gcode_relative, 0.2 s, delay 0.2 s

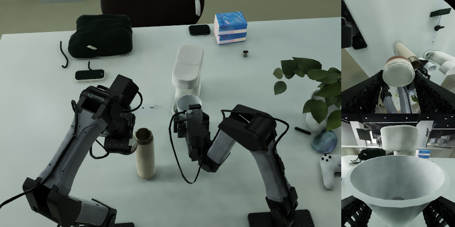R 398 -29 101, 100 4 -6, 4 -100 0, 79. L 156 182 265, 25 -16 -95, 95 -16 28, 64. Camera -509 113 1123, 66 -6 -75, -8 -100 0

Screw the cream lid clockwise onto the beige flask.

T1 G91 G1 X0.0 Y0.0 Z0.0 A0.0 B0.0 C0.0 S72.1
T2 G91 G1 X0.0 Y0.0 Z0.0 A0.0 B0.0 C0.0 S57.1
